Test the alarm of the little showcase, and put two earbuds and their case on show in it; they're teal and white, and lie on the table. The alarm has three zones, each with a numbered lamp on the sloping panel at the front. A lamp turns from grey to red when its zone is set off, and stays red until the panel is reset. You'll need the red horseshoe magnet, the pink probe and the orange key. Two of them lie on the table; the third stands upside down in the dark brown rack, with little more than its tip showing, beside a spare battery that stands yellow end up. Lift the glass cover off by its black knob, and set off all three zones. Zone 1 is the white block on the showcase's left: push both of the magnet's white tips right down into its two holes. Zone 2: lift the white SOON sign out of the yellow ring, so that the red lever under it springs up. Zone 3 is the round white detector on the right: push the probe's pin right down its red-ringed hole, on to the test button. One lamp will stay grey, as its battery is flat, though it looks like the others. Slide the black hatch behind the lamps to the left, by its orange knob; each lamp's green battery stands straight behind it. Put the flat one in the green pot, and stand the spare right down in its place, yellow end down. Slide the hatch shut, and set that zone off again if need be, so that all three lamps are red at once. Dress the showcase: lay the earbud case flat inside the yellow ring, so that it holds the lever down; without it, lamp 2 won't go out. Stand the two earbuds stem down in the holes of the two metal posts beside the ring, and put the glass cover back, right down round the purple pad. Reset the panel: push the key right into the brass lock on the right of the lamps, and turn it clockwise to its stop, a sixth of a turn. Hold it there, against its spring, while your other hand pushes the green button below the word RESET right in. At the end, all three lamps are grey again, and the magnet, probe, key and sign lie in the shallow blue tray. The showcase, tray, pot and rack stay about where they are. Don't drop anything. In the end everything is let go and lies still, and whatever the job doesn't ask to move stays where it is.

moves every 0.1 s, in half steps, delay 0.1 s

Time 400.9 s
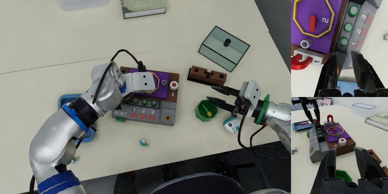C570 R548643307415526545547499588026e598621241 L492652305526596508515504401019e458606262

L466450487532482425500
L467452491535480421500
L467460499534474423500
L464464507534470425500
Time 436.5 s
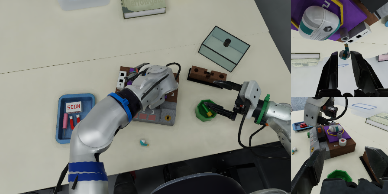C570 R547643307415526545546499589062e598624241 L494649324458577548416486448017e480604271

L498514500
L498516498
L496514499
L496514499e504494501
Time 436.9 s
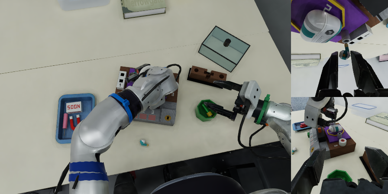C570 R547643307415526545546499589062e598624241 L494650324458577548415486448017e480604271

L498514500e506492501
L497516495
L499518496
L498516498
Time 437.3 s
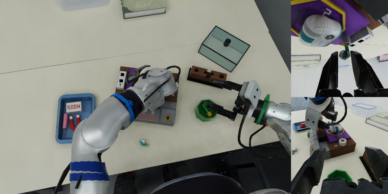C570 R547643307415526545546499589062e598624241 L494652324458577548415486448017e481604271

L498514498
L496512497
L496510497
L496510497
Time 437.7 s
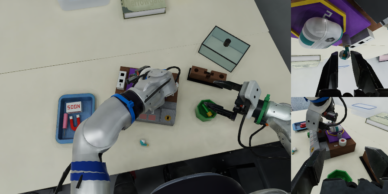C570 R547643307415526545546499589062e598624241 L494653324458577548416486448017e481604271

L496508497
L496508497
L498506498
L498504498
hold
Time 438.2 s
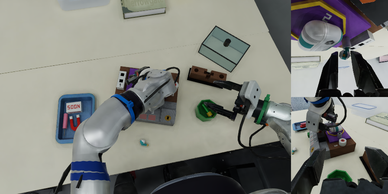C570 R548643307415526545546499589062e598624241 L494654324458577548416486448017e481605271

hold
hold
R500500500500500498473 L500500500500500500514
R500500498501498496473 L500500500500500500509
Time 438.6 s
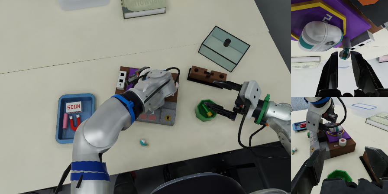C570 R548643307415526545546499589057e598623241 L494654324458577548416486448018e481605271

R500498498499498496484 L500498498500500500507
hold
R499496496497494487500 L503490496
R500494492493490476500 L503482495
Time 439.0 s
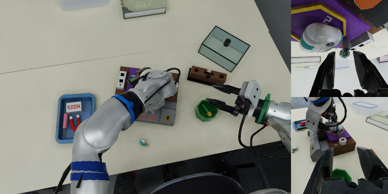C570 R548643307415528544546498589036e598621241 L494654324458577548416486448026e481604271

R496492481485478452500 L508466489502498498500
R492492472479470434500 L513454488503498495500
R486494470480470428500 L497452487509484477500e466460495
R485496472481476435500 L479458485514472460500e443464488
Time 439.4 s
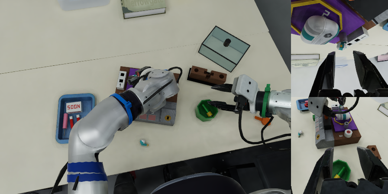C570 R547641304423557529530492595036e600609247 L494649322458577548417488446026e478602270

R488508471480482447500 L456466477520458441500
R494518470480486451500 L451474469522454431500
R493530466478488450500 L448476463522452423500
R492530468481488443500 L453478462523452421500
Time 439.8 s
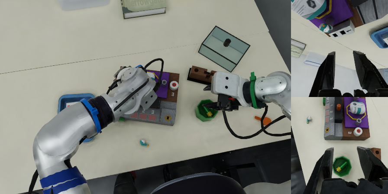C570 R541637300440579515513491599036e595599258 L483644317471584546435518426026e463599265

R485530464482486437500 L449478459523452419500
R479530463483484433500 L451476459525452419500
R469530461486486432500 L449474459523452421500
R465530462489488432500 L451472461522454423500
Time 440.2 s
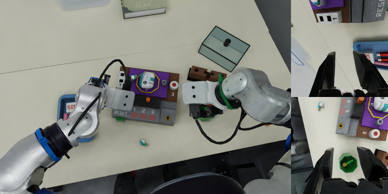C570 R533639293467594502494496600036e583600274 L471645308495587548479547414026e446604251

R468528467493492443500 L450470463522456425500
R476526468491498453500 L452468464524456425500
R459534463490500459500 L456466466523456429500
R435536460496498460500 L457462469522458431500
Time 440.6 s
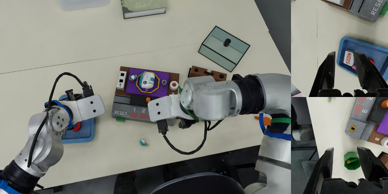C570 R526642288495600498485501599036e564591284 L460645300512583555523552417026e438607234

R417548458501504465500 L459460471524458433500
R411556465506510473500 L457460471524458433500
R415566478511516484500 L459454471524456432500
R418570493516518493500e400526453 L456446475527454428500
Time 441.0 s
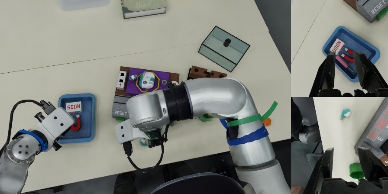C570 R509653277517598497481507598036e535592282 L449648287525573564568534435026e437598216

R442556506514518501500e436518462 L456434487533450431500e505586409
R462542515514514503500 L447452471529446430500e490664361
R484518519512510502500 L450528428493458445500e493670368
R493508515508506500500 L457572411476464450500e498666381
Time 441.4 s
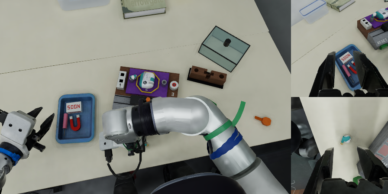C570 R499662275517598500488502599036e523596276 L443631288530546584588521457026e441588212

R501498515506504499500 L470574426475474464500e498658400
R501498515506502499500 L488588438470484475500e495644423
R501498513 L508604453463496482500e488610459
R501498513 L511570468471502494500e485568474
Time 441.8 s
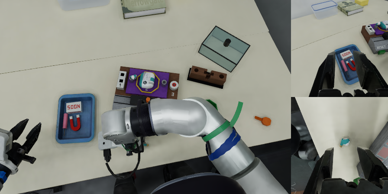C570 R499663276517599501489501599036e523597276 L437634281525543587595505470026e443598201

R500498510 L506516493492502498500e484566476
R498496508 L504504499e484566476
R499496506 L504502501e484566476
R499498504 Le484566476
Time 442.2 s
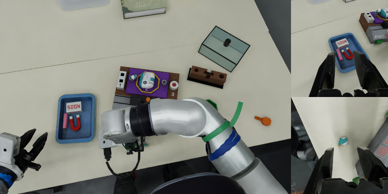C570 R499663277518598503490499599036e522597276 L438639278526549583595500470026e443598201

L504498503e484568476
Le485568474
Le485568474
Le485568474
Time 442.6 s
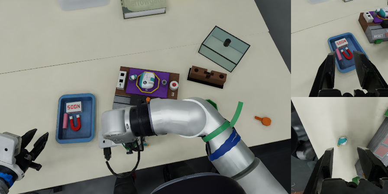C570 R499663277518598503490499599036e523597276 L438639279527549583595500469026e443598201

Le485568474
R507530497500514500500
R515560497500526500500
R514562491496524501500
R507538493496512501500
R500516500
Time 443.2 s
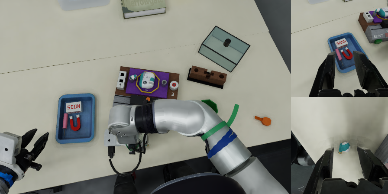C570 R501671277518598501501499600036e524604277 L438639279527549583595500469026e443598201

R498514498
R499510496
R501506494
R501504494
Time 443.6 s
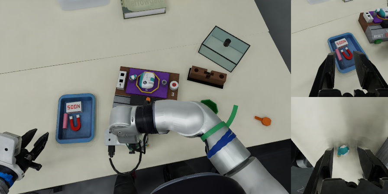C570 R501673278518598502501498600036e524606277 L438639279527549583595500469026e443598201

R501504494
R501504494
R501502494
hold
hold
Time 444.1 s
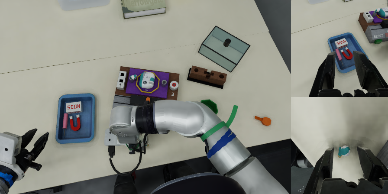C570 R501673277518598501501499600036e524606277 L438639279527549583595500469026e443598201

hold
R500500498500500500465
R500500498500500500465
R500500502502500500478
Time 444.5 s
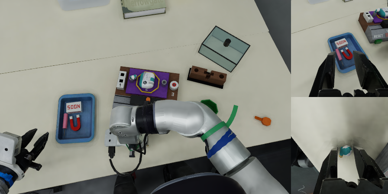C570 R501673277518598500501499600020e524606277 L438639279527549583595500469026e443598201

R500500502500500500484
R500500502500500500484
R500500502500500500484
R500490502 L507492504493512503500
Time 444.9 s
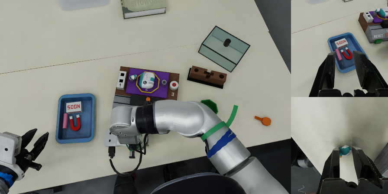C570 R501673277518598500501499600017e525606277 L438639279527549583595500469026e443598202

R500480502 L516484510487524503500
R499456504500496508490 L533470517476548507500
R499436506499494516490 L544460523467562510500
R498408518495488534490 L552454525463570509500
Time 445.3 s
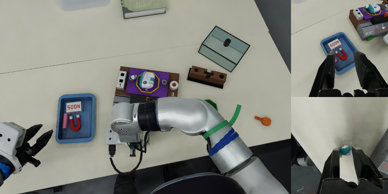C570 R502669278516599501501499600017e528604279 L443636281541558570587499450026e441594208

R499390526496482548490 L552452525466570507500
R501390537496482556490e613454536 L558456526469568502500
R496402538498480559490e612462519 L567458530472566496500
R500416551502484562490 L575478530496536479500e506506560
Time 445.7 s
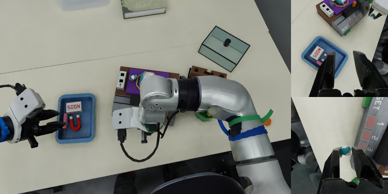C570 R505653285491600497497502600017e545600285 L455630285562573529555486418026e440587227

R498420557503484566490 L578496528518504463500e493528507
R505430566502488570490 L561508521541472459500
R505436573503490574490 L553510521552460464500
R510448580505494575490 L531520510553450470500
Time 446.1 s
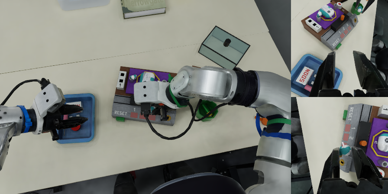C570 R508642296455589495494503600017e567598284 L466634288574559533551484415026e439590231

R511452584507498575490 L525524507550450474500
R515468593513508574490 L514522503545454479500
R522478601518516573490 L508518502542460482500
R524498593523522564490 L502510500531472490500
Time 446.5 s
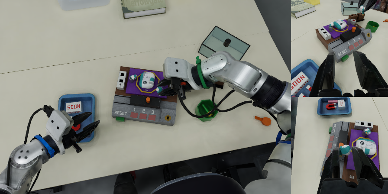C570 R512641309422563497498502600017e580606278 L471642288567536566572494430026e437595224

R525512585527526555490 L500502500522480494500
R514514558525520538490 L494496501513488499500
R510506541521516525490 L496498497506494501500
R503500523514508513490 L495498497
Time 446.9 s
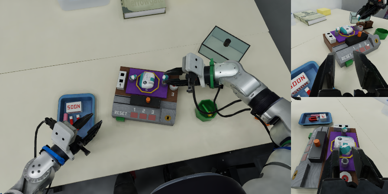C570 R517647320409540513512494599017e581618274 L471643288560524576579499438026e437598226

R501504513509504508490 L495500497
R498498508505502505490 L493500496
R499494504 L493500496
R497488504 L494500499
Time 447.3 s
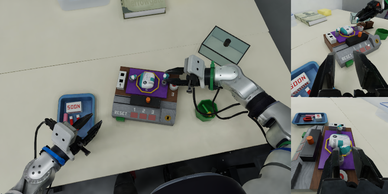C570 R517649322408536517515491598017e581620273 L471643288559524577579500439026e437598226

R497488504
R497488504
R497488504
R497488504
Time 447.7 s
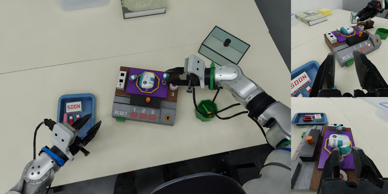C570 R517649322408536518515490598017e581620273 L471643288559525577579500439026e437598226

R498492502
R498494500
R498496500
R498496500
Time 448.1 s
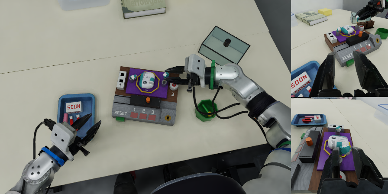C570 R517648323408535518515490598017e581620273 L471643288559525577579500439026e437598226

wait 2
R500510498
R503524496
R504522499
R506520499
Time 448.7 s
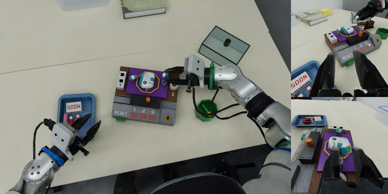C570 R517648323407533518515489598017e580621273 L471643288559525577579501439026e437598226

R505512497
R503512496
R503510496
R503510495
R503510496
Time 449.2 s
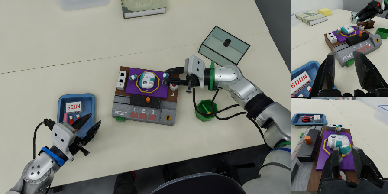C570 R517649323408534519516489598017e580622273 L471643288559525577579501439026e437598226

R500506498
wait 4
R500502500
R500504500
R500506500
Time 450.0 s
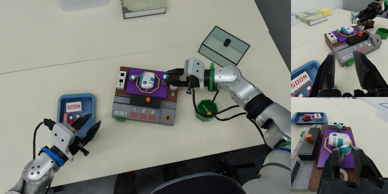C570 R517650322408534518515489598017e580622273 L471643288559525577579501439026e437598226

R500508500
R502510498
R502510500
R502514500
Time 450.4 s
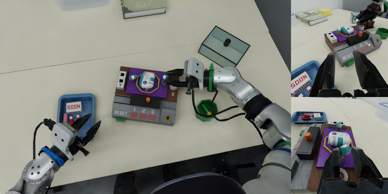C570 R517652322408534518516489598017e579623273 L471643288559525577579501439026e437598226

R502516500
R502512500
R502506498
hold
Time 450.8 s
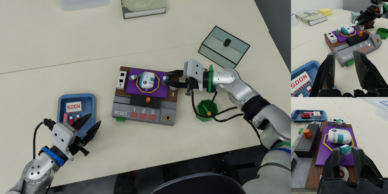C570 R517653322408534518516489598017e579624273 L471643288559525577579501439026e437598226

hold
hold
hold
R500500498500500500525
R502500500500500500525
